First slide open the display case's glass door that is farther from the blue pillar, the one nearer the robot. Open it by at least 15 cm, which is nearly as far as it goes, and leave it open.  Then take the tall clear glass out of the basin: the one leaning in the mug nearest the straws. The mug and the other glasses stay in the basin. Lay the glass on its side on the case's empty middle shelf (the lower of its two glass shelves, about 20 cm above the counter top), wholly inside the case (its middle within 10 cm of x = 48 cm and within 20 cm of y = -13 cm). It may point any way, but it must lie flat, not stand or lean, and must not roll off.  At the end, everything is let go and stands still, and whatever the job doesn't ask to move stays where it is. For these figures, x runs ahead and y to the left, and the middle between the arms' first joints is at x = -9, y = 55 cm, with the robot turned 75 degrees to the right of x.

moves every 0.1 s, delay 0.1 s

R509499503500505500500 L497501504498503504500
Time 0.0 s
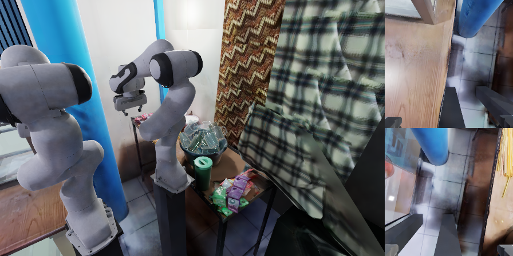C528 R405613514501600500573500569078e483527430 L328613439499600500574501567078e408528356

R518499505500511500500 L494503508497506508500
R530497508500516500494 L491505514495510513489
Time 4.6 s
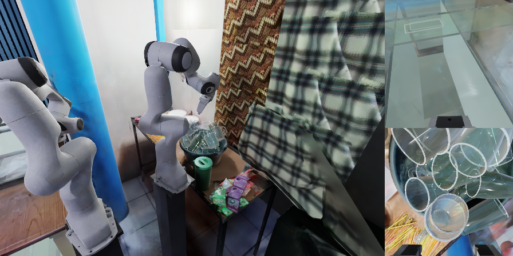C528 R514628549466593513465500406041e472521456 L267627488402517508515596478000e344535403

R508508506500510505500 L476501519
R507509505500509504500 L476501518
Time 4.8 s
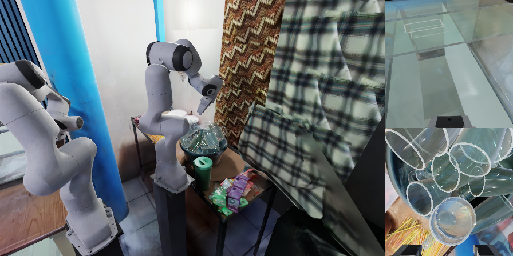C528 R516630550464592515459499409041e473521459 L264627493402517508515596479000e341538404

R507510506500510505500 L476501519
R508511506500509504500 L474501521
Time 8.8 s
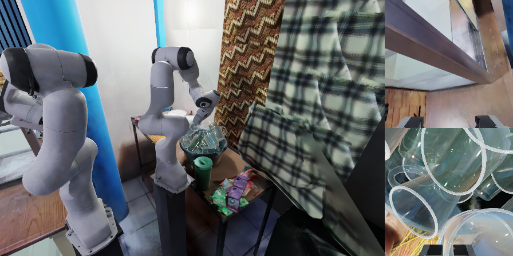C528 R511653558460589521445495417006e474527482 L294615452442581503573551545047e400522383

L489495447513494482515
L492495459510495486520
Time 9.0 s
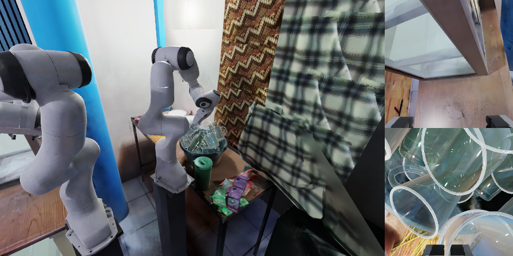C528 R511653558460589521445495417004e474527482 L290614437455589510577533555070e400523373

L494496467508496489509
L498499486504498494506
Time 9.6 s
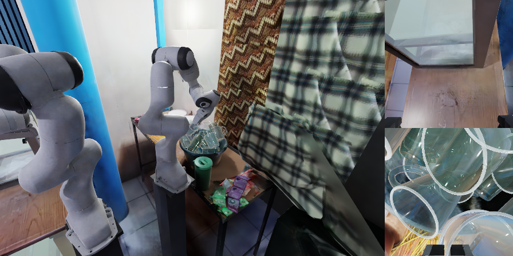C528 R511653558460589521445495417004e474527482 L289613428464592515577521560078e400523367

R506491495
R513480491
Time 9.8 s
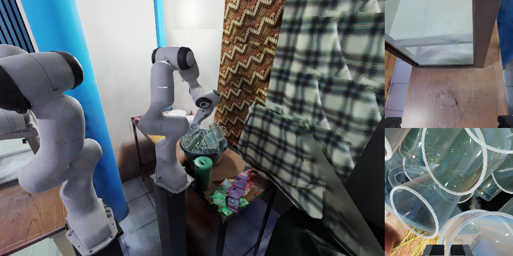C528 R511653558460589521445495417004e474526481 L289613428464592514577521560078e400523367

R520468486
R522464483
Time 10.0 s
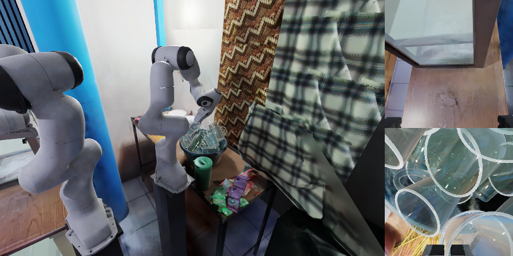C528 R515647555461589521445496417004e475525476 L289613428464592514577521560078e400523367

R521467483
R521468484
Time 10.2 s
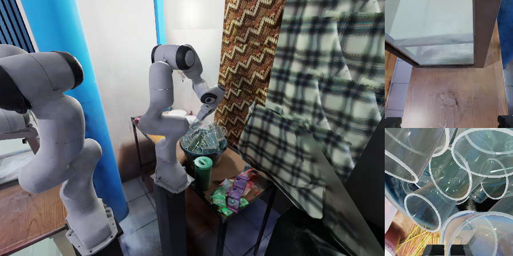C528 R519640552460589521445495417004e475523470 L289613428464592514577521560078e400523367

R516464487
R511460490
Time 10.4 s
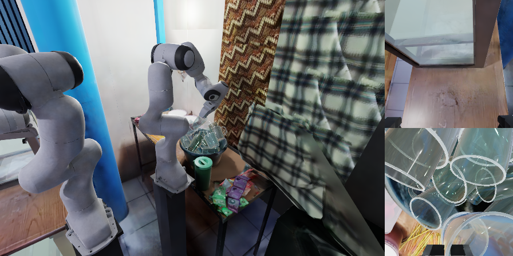C528 R523633550460589521445495417004e475522465 L289613428464592514577521560078e400523367

R504462494
R502467496
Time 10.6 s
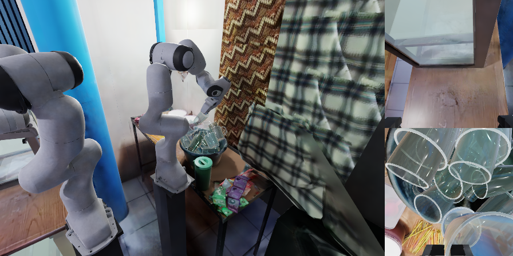C528 R524625549460589521445495417004e474522460 L289613428464592514577521560078e400523367

R500482497
R500494498
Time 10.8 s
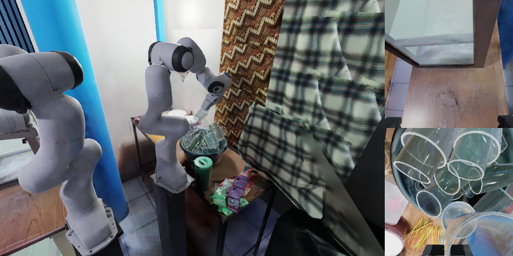C528 R524621549460589521445495417004e474522457 L289613428464592514577521560078e400523367

R501501498
R501500498
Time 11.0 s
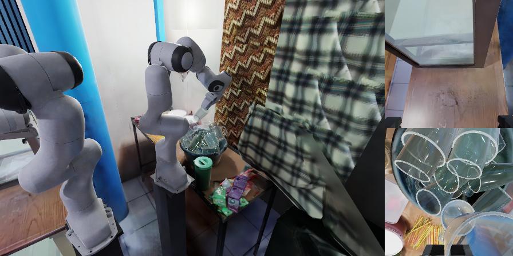C528 R524621549460589521445495417004e474521457 L289613428464592514577521560078e400523367

R502499498
R501499498
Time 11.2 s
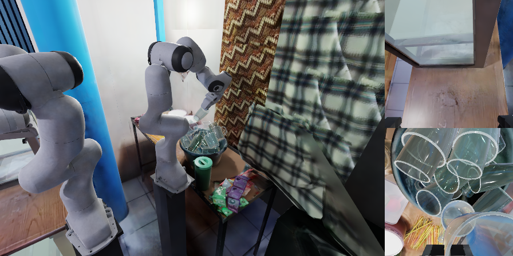C528 R524621549460589521445495417004e474521457 L289613428464592514577521560078e400523367

hold
hold
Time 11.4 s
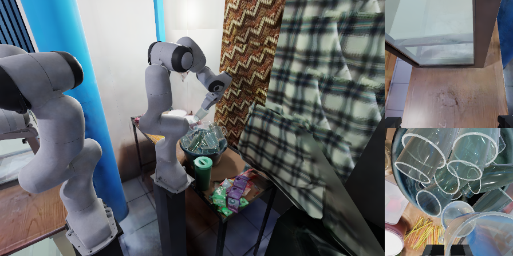C528 R524621548460589521445495417004e474521457 L289613428464592514577521560078e400523367

hold
hold
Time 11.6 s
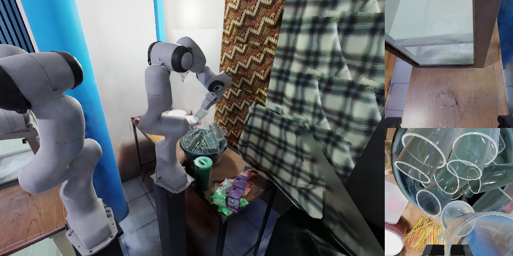C528 R524621548460589521445495417004e474521456 L289613428464592514577521560078e400523367

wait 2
R486498504503498501496
R472497509505495502496
R453495515508492503496
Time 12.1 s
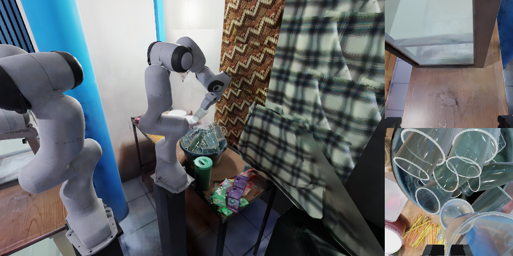C528 R521620549459589522447496415004e473521455 L289613428464592514577521560078e400523367

R446495517510491504496
R439493518511490505496
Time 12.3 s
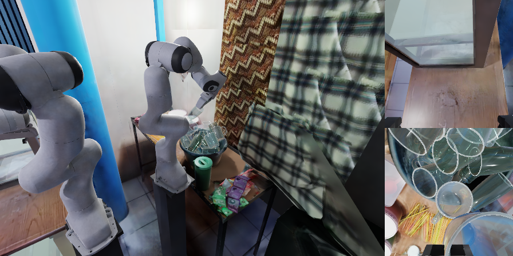C528 R507618554454585525455502411004e472521451 L289613428464592514577521560078e400523367

R438493518512490506496
R437493520512490506496
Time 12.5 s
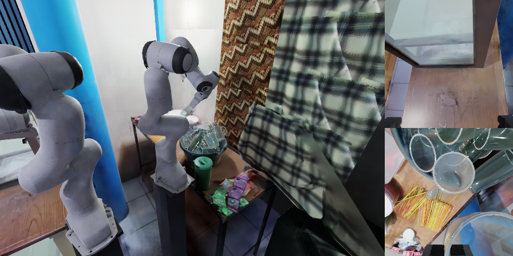C528 R497617556450582527461506408004e472521449 L289613428464592514577521560078e400523367

R438494520512490505496
R438494520512489505496
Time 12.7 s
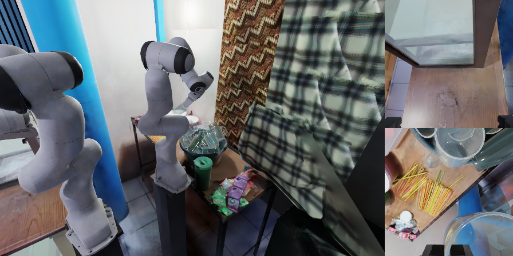C528 R481615561444577530470514406004e471521447 L289613428464592514577521560078e400523367

R438493520512489505496
R438494517511490506496
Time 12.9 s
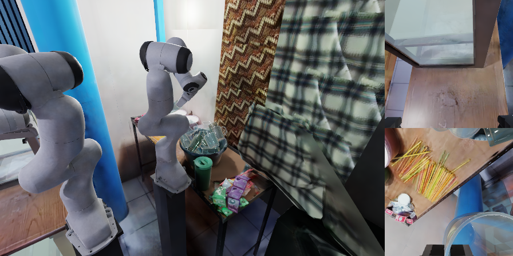C528 R471614564440573531476520405004e471521447 L289613428464592514577521560078e400523367

R438495515511490505496
R439497511512489505496
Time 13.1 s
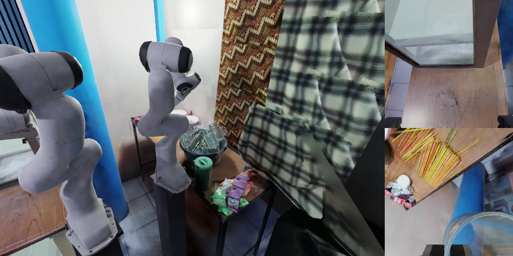C528 R454612568433567531484529405004e471521449 L289613428464592514577521560078e400523367

R440498508512490506496
R440499504511490506496
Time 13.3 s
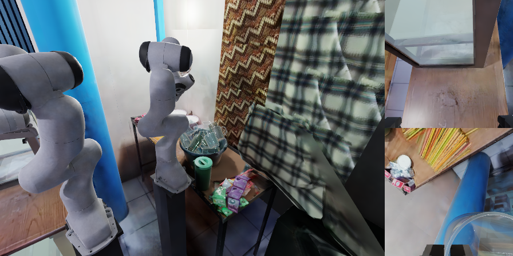C528 R441611570428562531491536407004e470521451 L289613428464592514577521560078e400523367

R440499502512489505496
R440500499512489505496
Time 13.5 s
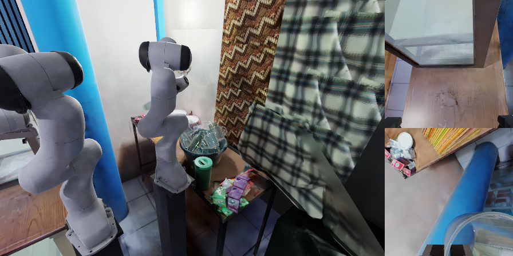C528 R428611569423557529498544410004e469521454 L289613428464592514577521560078e400523367

R441501498512490506496
R441503494511490506496
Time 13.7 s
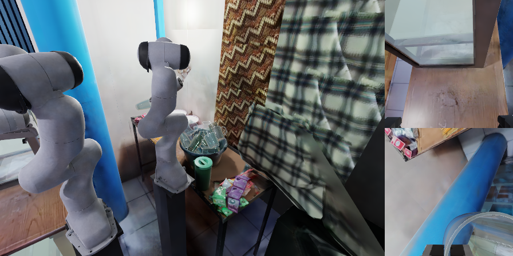C528 R415611568419551527504552414004e467521456 L289613428464592514577521560078e400523367

R440502492511489506496
R441502488512489506496
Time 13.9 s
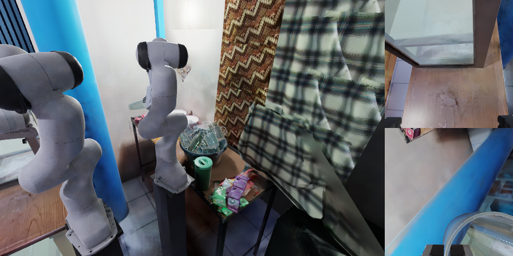C528 R402611566414546524509558419004e465521459 L289613428464592514577521560078e400523367

R442504487512490506496
R442505483512490505496
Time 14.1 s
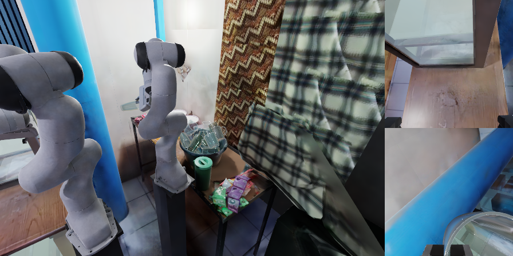C528 R390611563411540520513566426004e462521462 L289613428464592514577521560078e400523367

R441505482512489505496
R442505480511489506496
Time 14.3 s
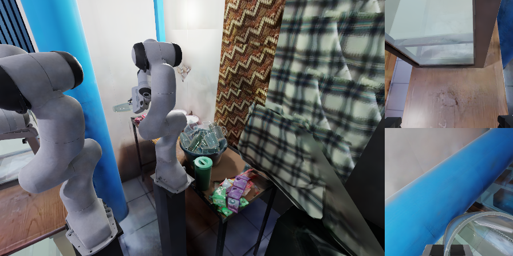C528 R378612558408536516517573433004e458521465 L289613428464592514577521560078e400523367

R442507478511489506496
R442509475512489506496
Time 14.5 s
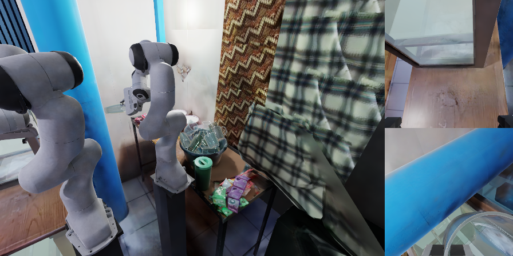C528 R365614553405531510519579441004e454522467 L289613428464592514577521560078e400523367

R442508474512489506496
R443508473512490506496
